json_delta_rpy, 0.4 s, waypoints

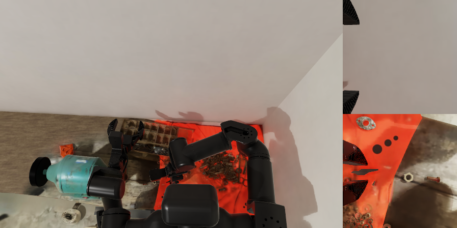R 250 42 30, -3 13 -99, 98 20 0, 26. L 481 228 299, 96 -14 -25, -14 -99 1, 105. Camera 16 56 1249, 45 -2 -89, -5 -100 0

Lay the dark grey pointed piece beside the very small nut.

{"right": {"position": {"x": -0.9, "y": 1.2, "z": -15.3}, "rotation": {"roll": 0.1, "pitch": 0.3, "yaw": 0.0}, "grip": 0.26}}
